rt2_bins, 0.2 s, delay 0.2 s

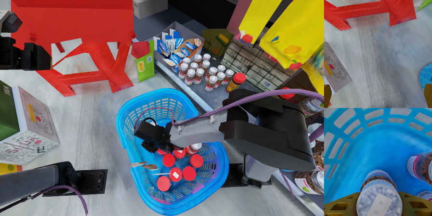R 159 44 82, 25 32 -91, 80 -60 1, 34. L 277 351 435, 47 0 -88, -2 -100 -1, 93. Camera -13 8 694, 49 -4 -87, -4 -100 2

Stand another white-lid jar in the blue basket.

0 128 127 127 129 128 128 106 128 128 128 128 128 128 0
